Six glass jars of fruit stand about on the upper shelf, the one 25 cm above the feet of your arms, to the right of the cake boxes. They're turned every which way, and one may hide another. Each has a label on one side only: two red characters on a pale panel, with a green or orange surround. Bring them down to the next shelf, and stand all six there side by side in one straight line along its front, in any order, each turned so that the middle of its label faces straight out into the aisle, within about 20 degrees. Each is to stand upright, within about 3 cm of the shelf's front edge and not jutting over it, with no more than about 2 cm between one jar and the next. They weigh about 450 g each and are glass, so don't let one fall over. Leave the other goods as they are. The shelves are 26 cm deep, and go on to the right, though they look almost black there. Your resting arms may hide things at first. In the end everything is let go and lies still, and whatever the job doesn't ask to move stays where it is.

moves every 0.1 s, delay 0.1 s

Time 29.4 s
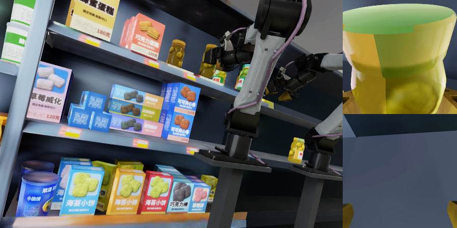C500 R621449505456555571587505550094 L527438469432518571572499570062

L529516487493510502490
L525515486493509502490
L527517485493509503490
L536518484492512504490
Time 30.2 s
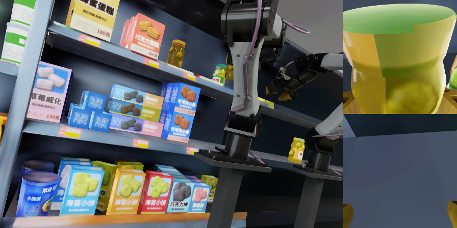C500 R621449505456555571587505550094 L553436460460518590591498541062

L535519487494513506490
L534519488495513506490
L536520490496513506490
L537522493496512505490
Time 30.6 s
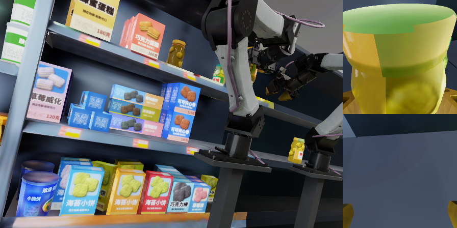C500 R621449505456555571587505550094 L567437455478518596597497523062

L540522494497513505490
L542523497498514503490
L542525499499515503490
L542525500499515502490
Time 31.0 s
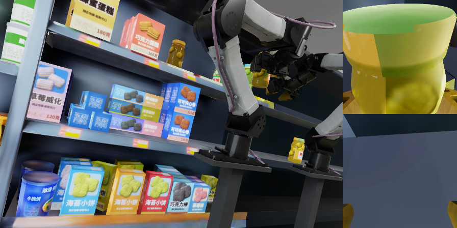C500 R621449505456555571587505550094 L579440453494518598600498507062

L544529502500517502490
L546532503501518501490
L546535505501519501490
L537526504501515501490
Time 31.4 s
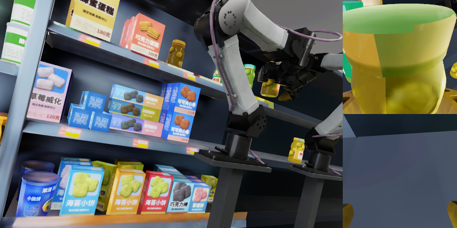C500 R621449505456555571587505550094 L590448453509518598600497492062

L535525504502516499490
L534527506503516498490
L537535507504518498490
L530530506503515500490
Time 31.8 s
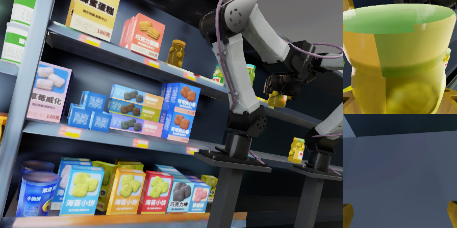C500 R621449505456555571587505550094 L600456454522517596597495478062

L528528506504515499490
L528523507506516496490
L528525509506517495490
L528532509505518498490
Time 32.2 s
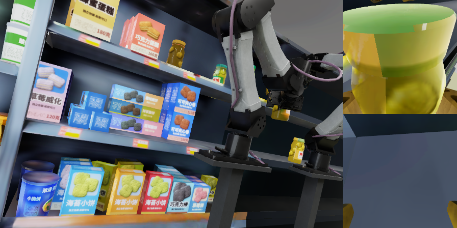C500 R621449505456555571587505550094 L608468457534517593594496466062

L528530508506519497490
L527524508507519496490
L526521511507519496490
L525516515507518496490
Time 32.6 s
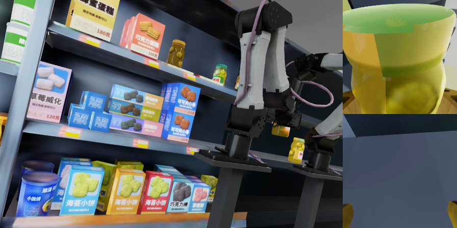C500 R621449505456555571587505550094 L614483462546520587589497454062

L525515518508517496490
L521504512508514495490
L522499516508513495490
L523497519508512495490
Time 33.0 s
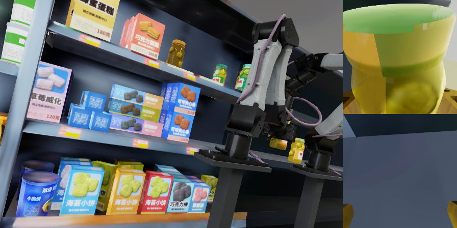C500 R621449505456555571587505550094 L618495468554523581584498445062

L524505526506510497490
L518509519504508499490
L521513517502508500490
L525512518502508500490
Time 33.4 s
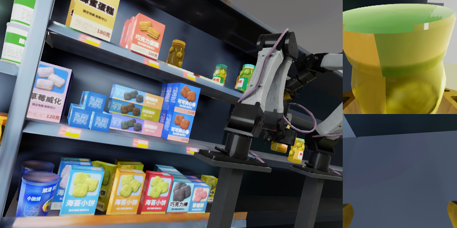C500 R621449505456555571587505550094 L624498476558521579581497441062

L530514524502507501490
L523512518502506501490
L525510516501505502490
L530509515500504502490
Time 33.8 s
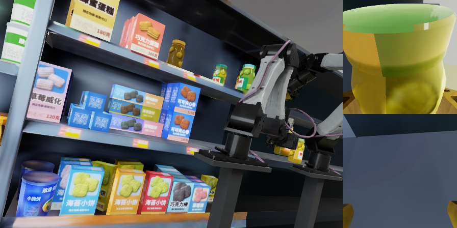C500 R621449505456555571587505550094 L633501484561519577578497438062

L537508518500504502490
L531509513499503503490
L529511513499503503490
L527513518498501503490
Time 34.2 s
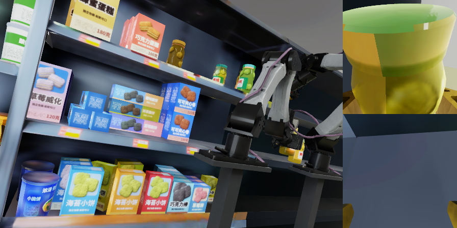C500 R621449505456555571587505550094 L643500491563518576577497436062

L530513526
L523513520
L520511522499500502490
L518511526499500502490
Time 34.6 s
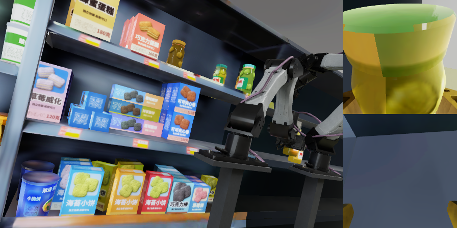C500 R621449505456555571587505550094 L651500499562518576578497437062

L519510532500499502490
L514510525
L509510523499499502490
L505510522
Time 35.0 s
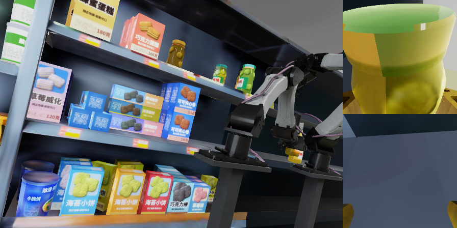C500 R621449505456555571587505550094 L658500508562517577578497438062

L504509524
L502509521499499501490
L502511517
L502512512499500502490
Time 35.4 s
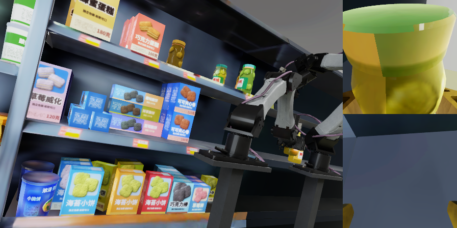C500 R621449505456555571587505550094 L660500515560517578579497439062

L502514509
L502513509499500502490
L501511510499499502490
L501510511
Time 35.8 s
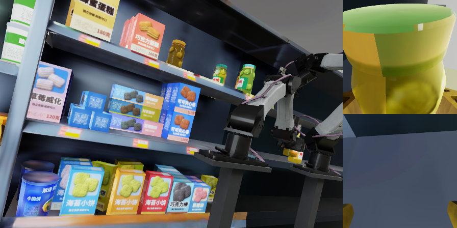C500 R621449505456555571587505550094 L661502517559519578580498440062

L500508509
L499507507
L498507505
L498506504
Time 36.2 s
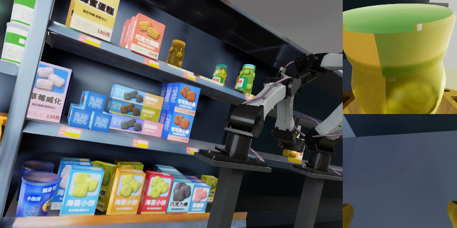C500 R621449505456555571587505550094 L662503519558520578580498441062

L498505504
L498504503
L499502501
L501498500
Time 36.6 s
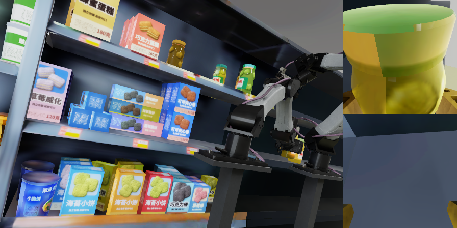C500 R621449505456555571587505550094 L661505520558522579581498441062

L503496499
L503495499
L502496499
L502496499
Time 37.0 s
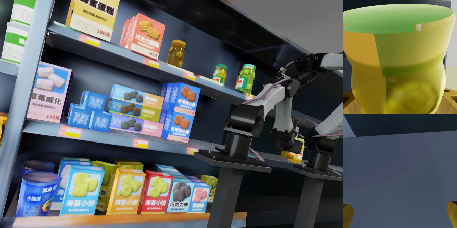C500 R621449505456555571587505550094 L660505520557522579581499441062

L502497499
L502497499
L502497499
L501498499
hold
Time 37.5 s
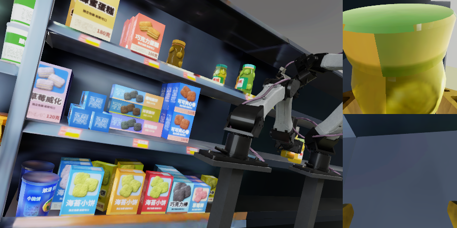C500 R621449505456555571587505550094 L661505520558521579581499441062

hold
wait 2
L500507500
L500514500
L500518500
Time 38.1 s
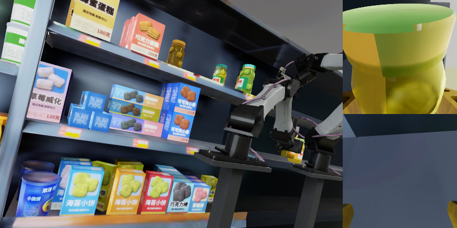C500 R621449505456555571587505550094 L661505520558520579581499441062

L500521500
L498530497495500504490
L496537495492500507490
L495537495491500508490
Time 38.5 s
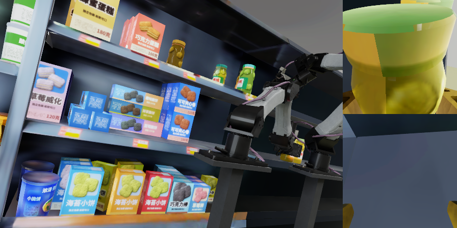C500 R621449505456555571587505550094 L661509520558520579581499441062

L493549492488500510514
L491562489485500513513
L491559489485500513511
L490562488484500513500
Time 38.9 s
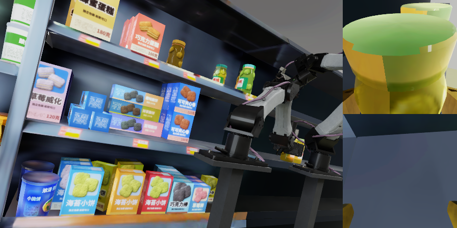C500 R621449505456555571587505550094 L661508521558518579581499441073

L483559480484499513500
L478555473485499513500
L470551465485499513500
L468536463487499511500
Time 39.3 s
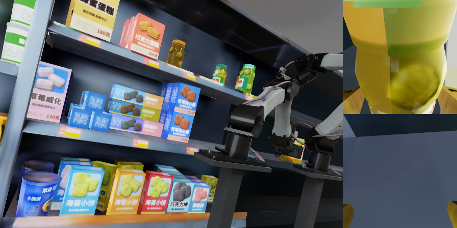C500 R621449505456555571587505550094 L658512518558522579581499441073

L464521464491497508521
L460515465493495507521
L456520466493494507511
L453528467492493509500
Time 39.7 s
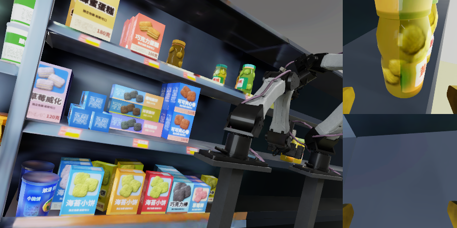C500 R621449505456555571587505550094 L649509507557521579581499442093

L450532468491491510500
L449532468490491510500
L456531475491491510500
L455530476491490509500
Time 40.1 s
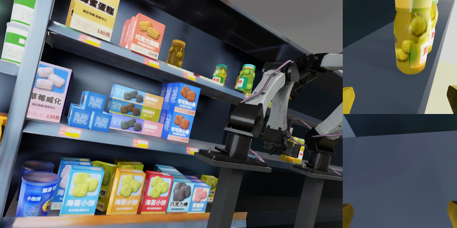C500 R621449505456555571587505550094 L638508499553520582584500446093

L451531475491488510500
L444535470490487511500
L451534476490488511500
L452531475490486511500
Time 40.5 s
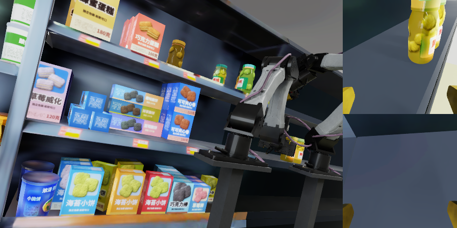C500 R621449505456555571587505550094 L630508493547519586588501452093

L451531471490484512500
L447532465489483513500
L455533469489485513500
L456530468489483514500
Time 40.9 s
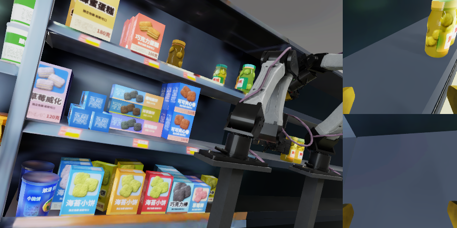C500 R621449505456555571587505550094 L618506488536518592593503463093

L454527465489481516500
L453527464488480517500
L447519465488476518500
L441515465487472520500
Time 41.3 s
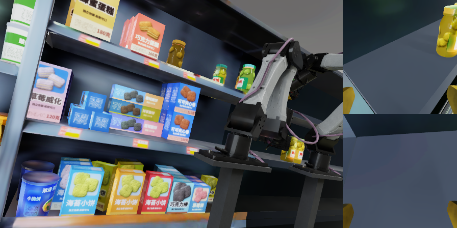C500 R621449505456555571587505550094 L611501480523516596597505476093

L438506458487469521500
L439500452488468522500
L444497448489470522500
L445497447489471524500
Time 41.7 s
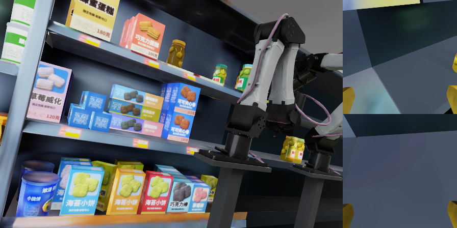C500 R621449505456555571587505550094 L603484471501512599600501499093

L444496451490473527500
L443489456492475528500
L437484462493476528500
L431478468494476527500
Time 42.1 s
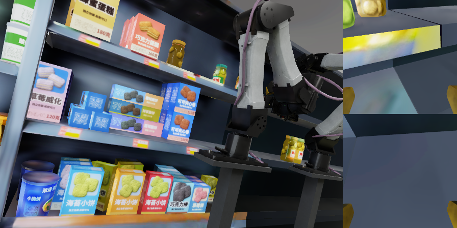C500 R621449505456555571587505550094 L596471459483513598598499517093

L421477475492475526500
L414475480491474525500
L426488483490478526500
L424492486489477525500
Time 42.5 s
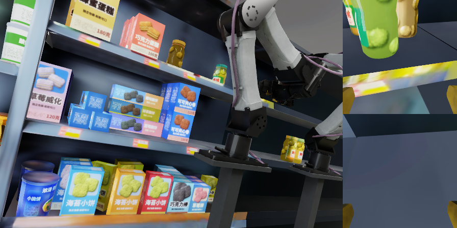C500 R621449505456555571587505550094 L582458455466512593594497535093

L427497486488478524500
L429500487487478523500
L447509487486485523500
L451510487485484522500
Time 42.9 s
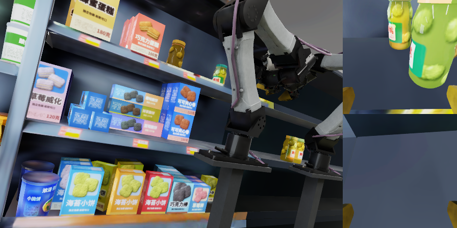C500 R621449505456555571587505550094 L567451455450513586586496551093

L450509488485482521500
L451507489485482520500
L449506486484481518500
L449505485483480517500
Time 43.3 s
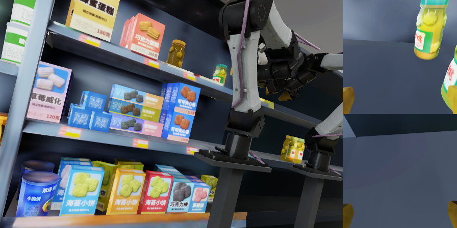C500 R621449505456555571587505550094 L554447455436515575575497566093

L454506485483482516500
L453508483482481515500
L452507482481480513500
L461509484481484513500
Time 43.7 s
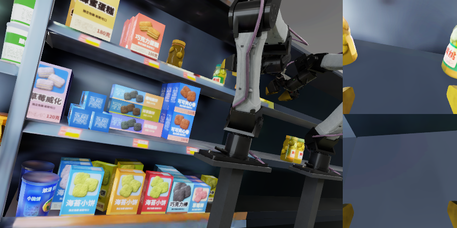C500 R621449505456555571587505550094 L543443455423516562562495578093

L460508483481483510500
L458508482480481508500
L464509483480484509500
L464510482481483507500
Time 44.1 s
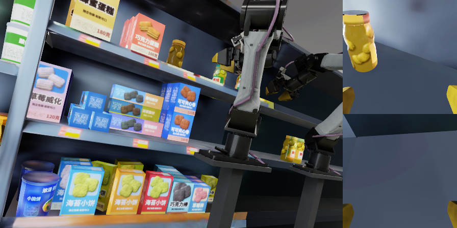C500 R621449505456555571587505550094 L532439454413518546545491589093

L462512481481482504500
L456511483483479502500
L460514485483481501500
L468517486482485501500
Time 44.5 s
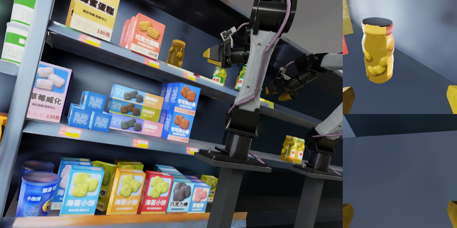C500 R621449505456555571587505550094 L520437453406520528526486596093

L475521488482489501500
L480523488481493501500
L484524488480495501500
L487526487477497501500
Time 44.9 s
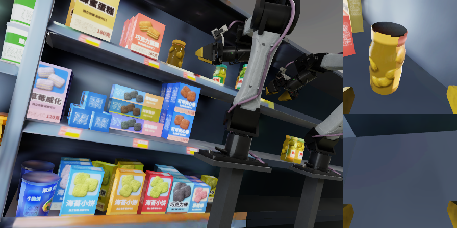C500 R621449505456555571587505550094 L512437454404523518514479597093

L489527486476497501500
L489528485476497501500
L489528485476497501500
L489530485475497501500
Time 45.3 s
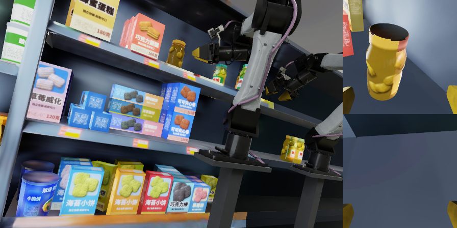C500 R621449505456555571587505550094 L509437455404523517512479597093

L492529484476498501500
L495527484476498501500
L498526483476499501500
L498526483476499501500
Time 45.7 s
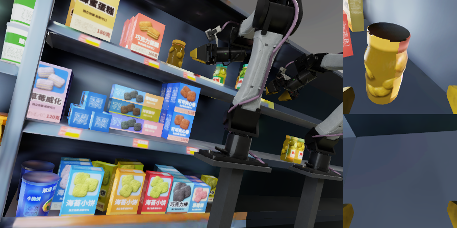C500 R621449505456555571587505550094 L507438455404523516511479597093

L498526483476498501500
L498526482476498501500
L498524483477498501500
L498519484479498501500
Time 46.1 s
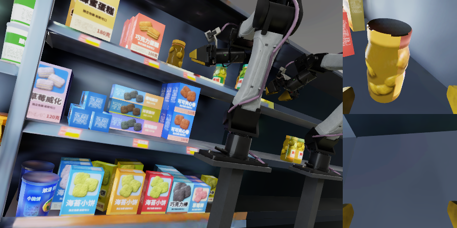C500 R621449505456555571587505550094 L507441454404524514511484598093

L499514487482499501500
L500509488486499501500
L500506490489499501500
L500504491491499501500
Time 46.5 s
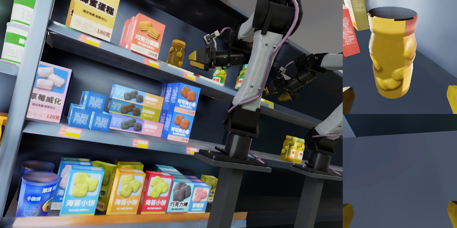C500 R621449505456555571587505550094 L507444452404525511510494599093

L500503494493499501500
L500501496496500500500
L500500498
hold
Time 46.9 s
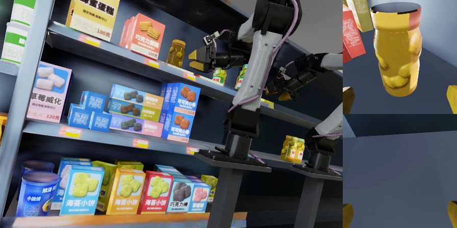C500 R621449505456555571587505550094 L507445451404525509510500600093

hold
hold
hold
hold
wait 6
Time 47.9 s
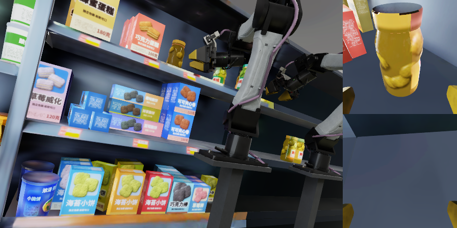C500 R621449505456555571587505550094 L507444450404525509510500600093

hold
hold
L496498503502501500500
L491496506504502500500
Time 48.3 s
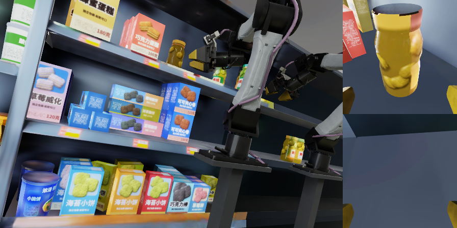C500 R621449505456555571587505550094 L506444450404525509510500600093

L484498507504503500500
L480500509502503500500
L477503511501504500500
L476503512500504500500
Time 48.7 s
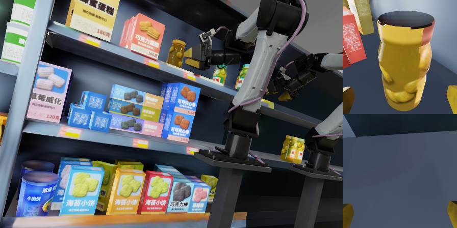C500 R621449505456555571587505550094 L501443450403524509508497600093

L476505512500504500500
L477504512500504500500
L483505511500504499500
L487507510500504499500
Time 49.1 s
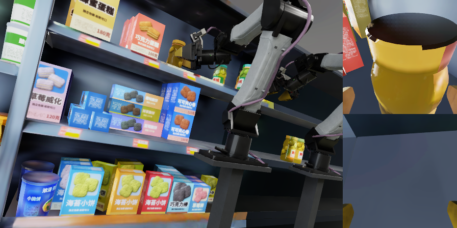C500 R621449505456555571587505550094 L493445450403524508507498600093

L494507510499503499460
L497508509499503499460
L499507509499503499469
L500507507499502499484
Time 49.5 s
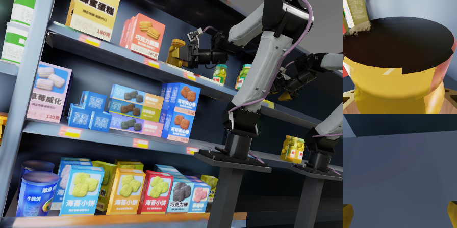C500 R621449505456555571587505550094 L490445451403524509508498600062

L501504511500510499484
L502501514501518500484
L504501515501526500490
L506501515500530500490
